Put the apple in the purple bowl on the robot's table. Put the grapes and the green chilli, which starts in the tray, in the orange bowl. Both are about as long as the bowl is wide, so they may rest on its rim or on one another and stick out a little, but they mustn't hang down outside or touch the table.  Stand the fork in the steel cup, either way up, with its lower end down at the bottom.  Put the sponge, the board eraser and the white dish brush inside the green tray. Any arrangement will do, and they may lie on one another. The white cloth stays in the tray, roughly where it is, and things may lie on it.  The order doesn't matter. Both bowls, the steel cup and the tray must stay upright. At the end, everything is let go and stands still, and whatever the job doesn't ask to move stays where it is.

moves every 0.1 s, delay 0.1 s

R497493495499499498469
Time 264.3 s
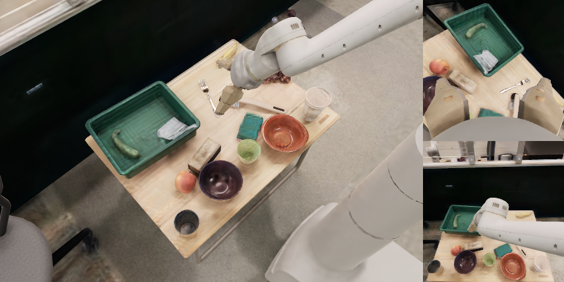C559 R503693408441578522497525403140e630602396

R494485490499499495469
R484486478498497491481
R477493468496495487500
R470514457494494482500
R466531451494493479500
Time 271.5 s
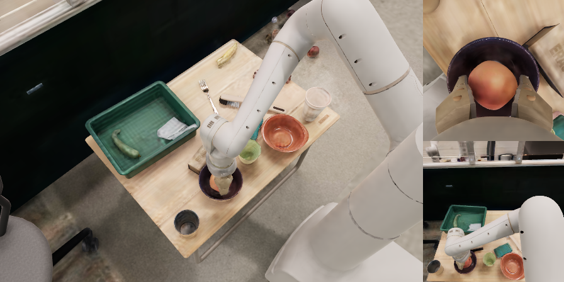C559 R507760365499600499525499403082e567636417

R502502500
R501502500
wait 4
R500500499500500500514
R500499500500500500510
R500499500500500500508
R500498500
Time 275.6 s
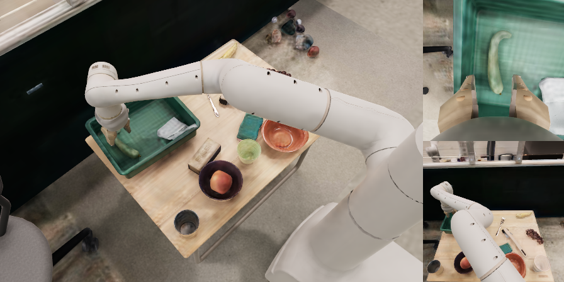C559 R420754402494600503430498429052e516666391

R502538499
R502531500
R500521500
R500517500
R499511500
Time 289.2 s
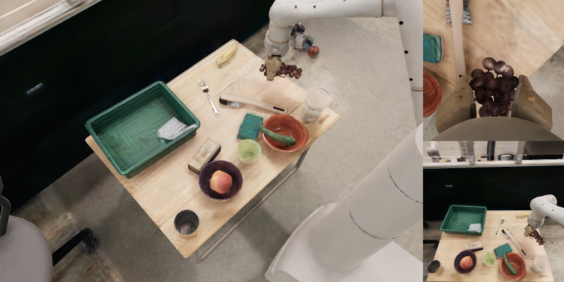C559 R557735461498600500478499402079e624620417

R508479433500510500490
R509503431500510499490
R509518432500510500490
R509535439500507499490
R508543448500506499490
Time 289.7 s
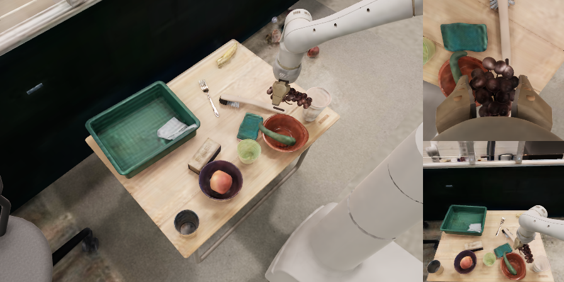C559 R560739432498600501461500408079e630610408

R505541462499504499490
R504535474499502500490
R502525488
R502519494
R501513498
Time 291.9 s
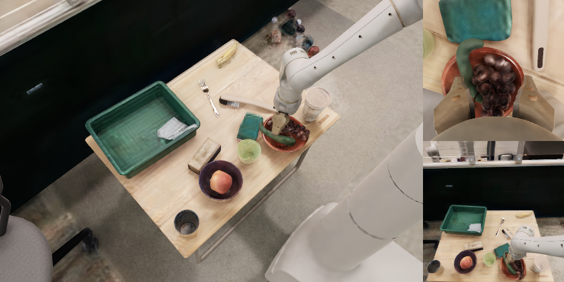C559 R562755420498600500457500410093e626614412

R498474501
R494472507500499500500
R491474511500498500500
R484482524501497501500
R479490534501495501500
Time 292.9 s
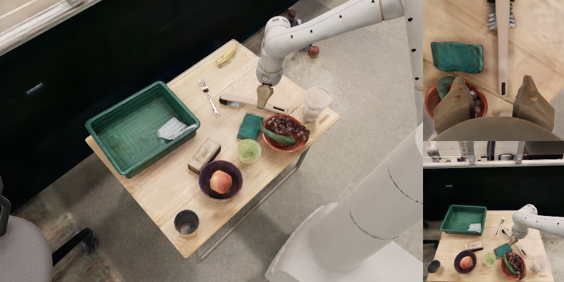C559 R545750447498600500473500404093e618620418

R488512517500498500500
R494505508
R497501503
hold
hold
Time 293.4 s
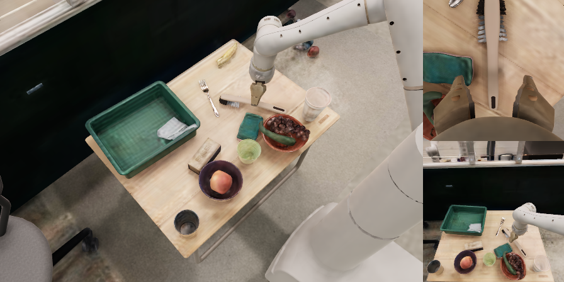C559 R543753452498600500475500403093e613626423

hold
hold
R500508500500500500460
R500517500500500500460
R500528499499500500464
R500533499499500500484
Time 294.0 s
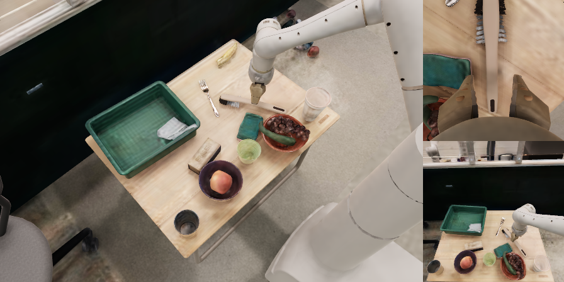C559 R542759452498600500475500403051e612629424

R500528499500500500494
R500520499
R500513499
R501511499
R500506499
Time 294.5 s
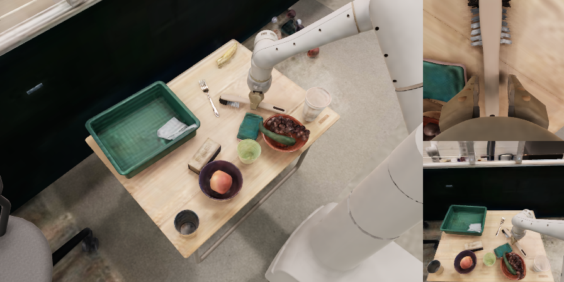C559 R543768452498600500475500403045e609634427

R500502499
hold
hold
R500500500500500500460
R500500500500500500460
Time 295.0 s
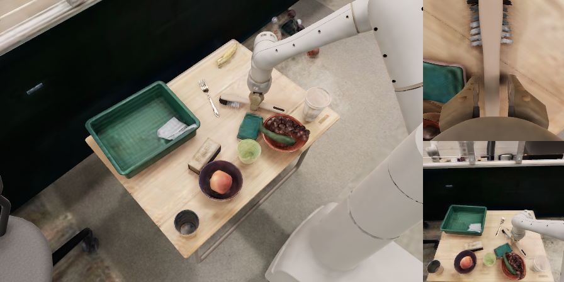C559 R543769452498600500475500403028e609635427

R500499500500500500470
R500499500500500500477
R500499500500500500477
R500499500500500500477
R500496499
R500493499
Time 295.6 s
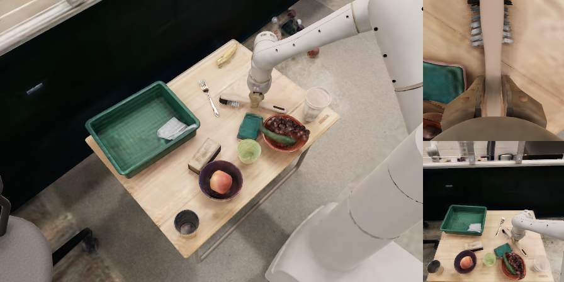C559 R542768452498600500475500403024e609633427

R500482499
R500472499
R500472501
R500477500
R500488500
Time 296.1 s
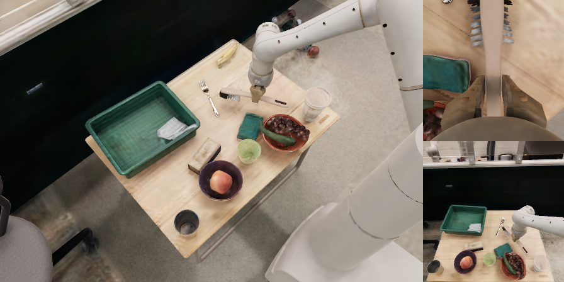C559 R543758452499600500475500403024e611629424

R499495500
hold
hold
R492492498500499500490
R484483497500497500490
R464468495501492501490
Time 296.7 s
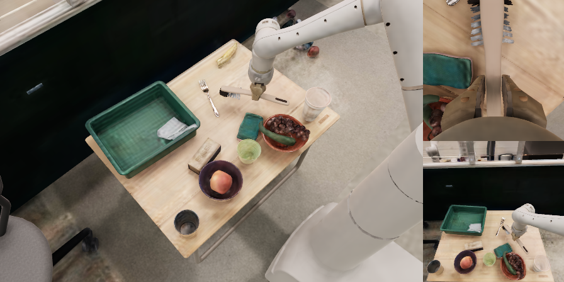C559 R540754451499600500477500403024e609627423

R450459492502489502490
R435469489502486503490
R430483488502485502490
R428495486502485501490
R428499488502485502490
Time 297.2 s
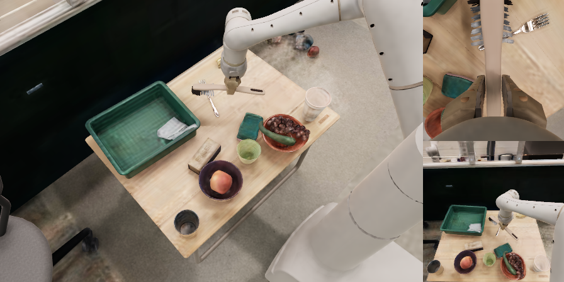C559 R506741445495600503504503400024e589628421

R430501488502485502490
R430501488502485501490
R429501488503484501490
R429501488503485502490
R430501488502485502490
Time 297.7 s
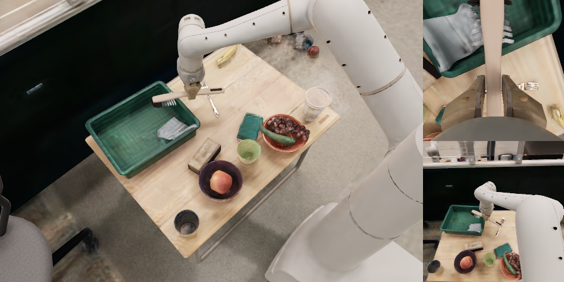C559 R474741440492600505529508405024e564636418

R430501489502485501490
R429501488502485501490
R428501487502485502490
R436508489502487502490
R444516491502489501490
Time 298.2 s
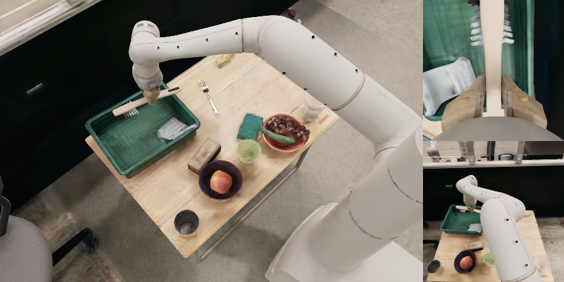C559 R438742434487599506554512417024e538651409

R462532494502493500490
R474543496501496501490
R489542500
R497534501
R500523502
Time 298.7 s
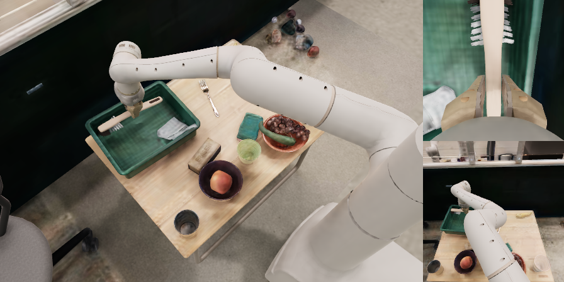C559 R427759432486599506560513421024e524668402

R500518501
R499512501
R499509501
R499504501
hold
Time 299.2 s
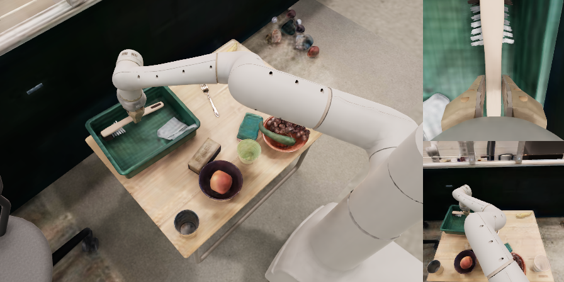C559 R427765432486599506560513421024e524672402

hold
hold
R499500501501499500524
R500499500501499500524
R500499500500500500520
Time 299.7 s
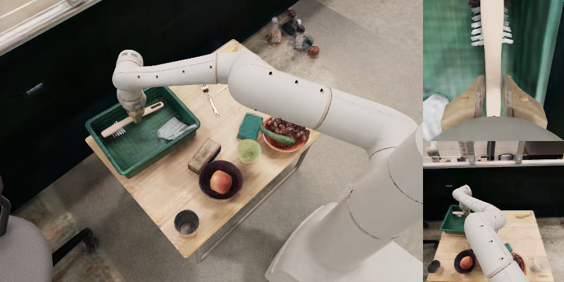C559 R427765433486599507560514422044e524672401

R500499500
R500491500
R501483500
R507464499500502500500
R515452499500504499500
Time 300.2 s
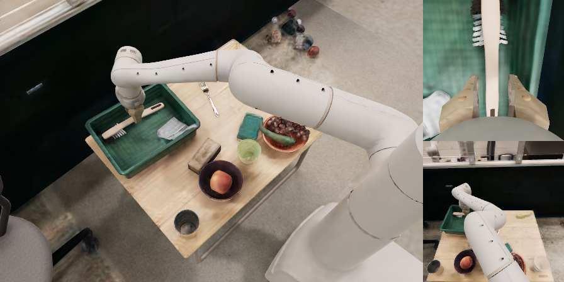C559 R428758432486599506559513420047e527665403

R529446500499507499500
R541450498498510499500
R557466498498514499500
R564480497498516499500
R568494496498516498500
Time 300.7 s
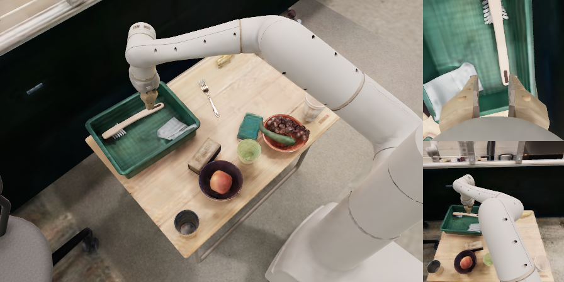C559 R453738431490599506537510407047e549641411

R567497496498517498500
R568499496498517498500
R568499497498517499500
R567499496498516499500
R568499496498516498500
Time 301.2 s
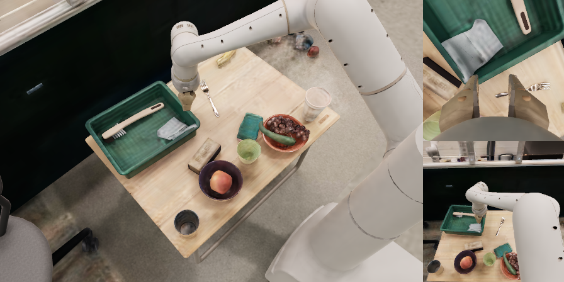C559 R484738430494600505508505400047e573629417

R567499496497517498500
R567500496497517499500
R567500497498517499500
R568500496498517498500
R560511496498515499500
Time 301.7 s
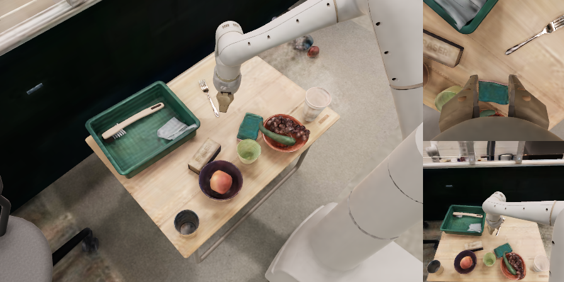C559 R520738428497600501473501404047e599620418

R552522497499513499500
R536525497499508499500
R524522498499505499500
R511513498
R505505498
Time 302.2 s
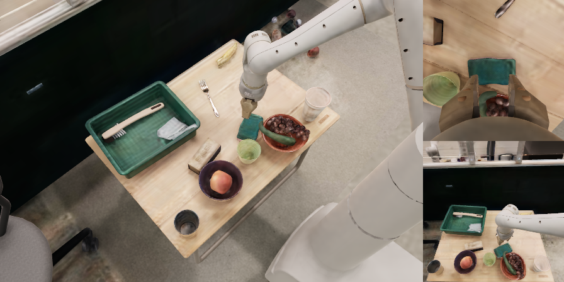C559 R534747427498600500462499407047e609619418

hold
hold
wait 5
R500509500500500500540
R500517500500500500540
R502533499500499499540
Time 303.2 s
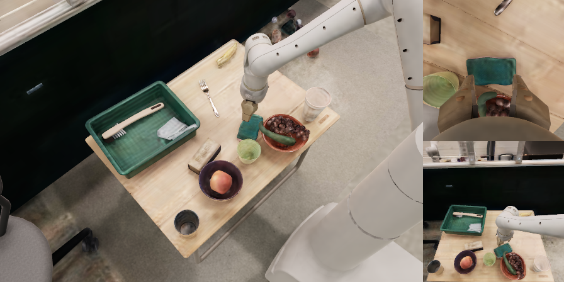C559 R534750427498600500462500408080e608622419

R501543500500499499540
R502543498499500499540
R502535499499500500532
R501525500500500500516
R501519499500500499506
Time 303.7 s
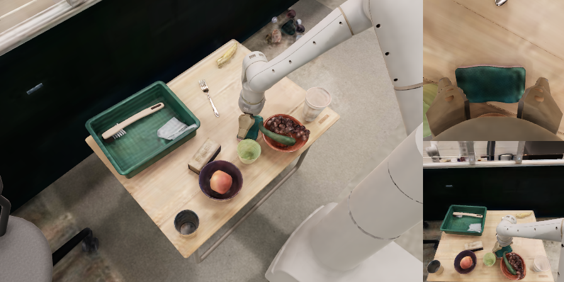C559 R534768427498600500462500407138e603630424

R500513499
R501510500
R500505501
R499502501
hold
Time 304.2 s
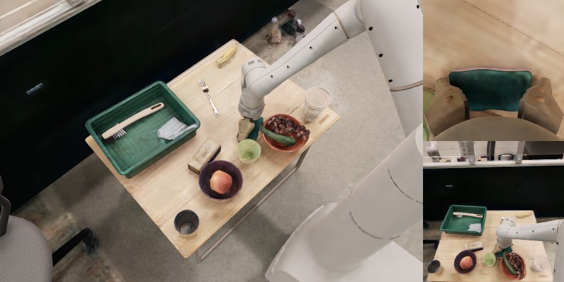C559 R534772426499600500463500407139e601633426

hold
hold
R499500501500500500460
R500500501500500500460
R500500501500500500460
R500499500500500500460
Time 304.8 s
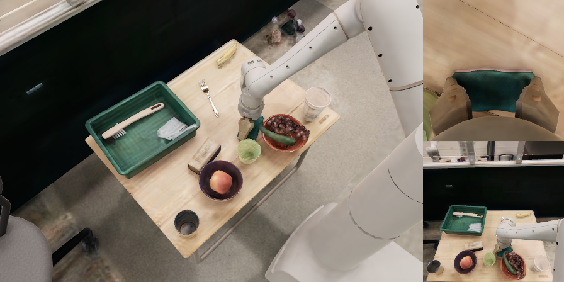C559 R534772426499600500463500407117e601633426

R500499500500500500460
R500498500500500500460
R498497501
R496496501
R492493502
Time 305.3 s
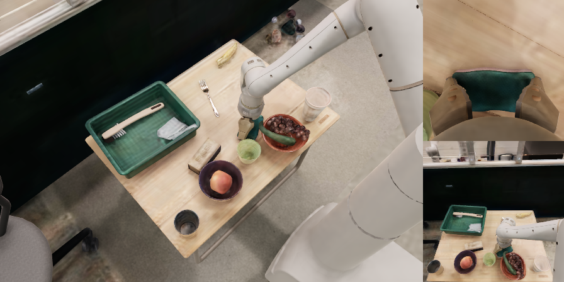C559 R533772427499600500463500407117e600633426

R489491503
R491484503
R495479502
R497475501
R498474500
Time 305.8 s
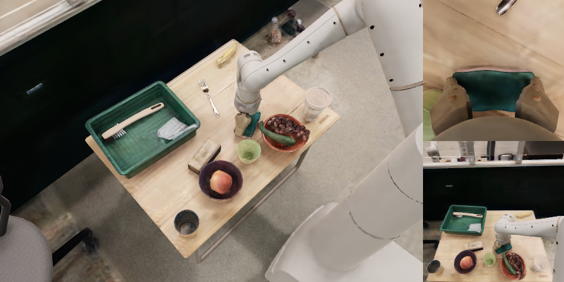C559 R530764427499600500463500407117e600630424

R499484500
R499494500
hold
hold
R494493500
R487487500
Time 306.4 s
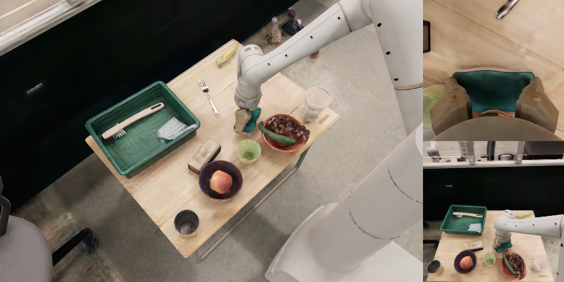C559 R530759428499600500463500407116e600627422

R469472499498500499490
R458462498497500498490
R443455500498500499490
R438455501498500498490
R432465500497500498490
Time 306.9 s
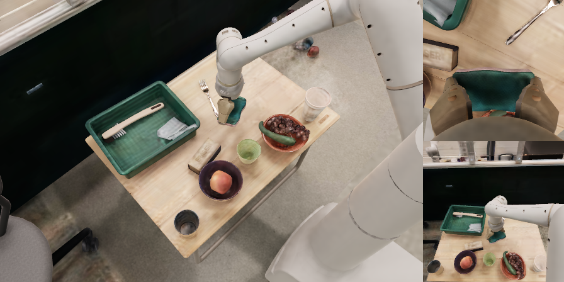C559 R505739427503600495462497407116e584628420

R432477500497500498490
R434495499497500498490
R433506499497501498490
R435524498496501497490
R434535498496500497490
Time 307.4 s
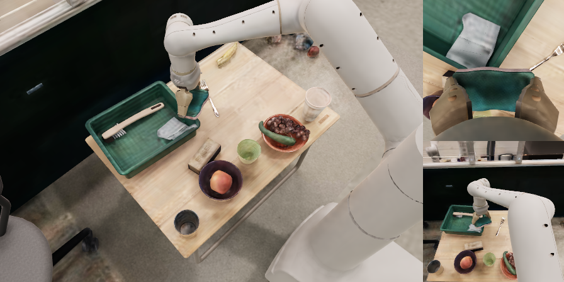C559 R474738427507599489462493408116e558640416

R444543499497500497490
R451544499498500498490
R467541500e458544481
R478539499e469535485
R491529503
